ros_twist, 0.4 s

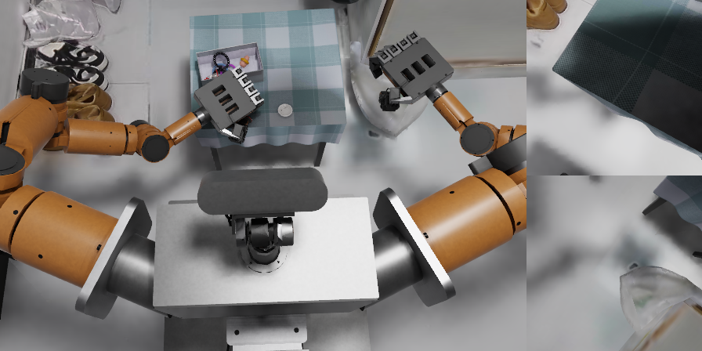R 450 -348 124, 8 8 -99, -99 9 -7, 52, tips -94 -74 149, -106 -127 153, -80 -144 151, -37 -90 43, -19 -109 35. L 421 35 20, 9 -3 -100, 94 -33 10, 9, tips -96 83 140, -82 94 137, -52 101 134, -37 90 42, -19 109 34. Camera -219 0 1279, 34 -1 -94, -4 -100 -1

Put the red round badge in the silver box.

right_twist: {linear: {x: 0.000, y: 0.000, z: 0.000}, angular: {x: 0.00, y: 0.00, z: 0.00}}
right_gripper: {position: 0.051}
right_thumb: {thumb_x: 0.000, thumb_y: 0.000, thumb_z: 0.000}
right_index: {index_x: 0.000, index_y: 0.000, index_z: 0.000}
right_middle: {middle_x: 0.000, middle_y: 0.000, middle_z: 0.000}
right_ring: {ring_x: 0.000, ring_y: 0.000, ring_z: 0.000}
right_little: {little_x: 0.000, little_y: 0.000, little_z: 0.000}
left_twist: {linear: {x: 0.008, y: 0.001, z: 0.026}, angular: {x: 0.00, y: 0.00, z: 0.00}}
left_gripper: {position: 0.008}
left_thumb: {thumb_x: 0.000, thumb_y: 0.000, thumb_z: 0.000}
left_index: {index_x: 0.000, index_y: 0.000, index_z: 0.000}
left_middle: {middle_x: 0.002, middle_y: -0.003, middle_z: -0.003}
left_ring: {ring_x: 0.000, ring_y: 0.000, ring_z: 0.000}
left_little: {little_x: 0.000, little_y: 0.000, little_z: 0.000}
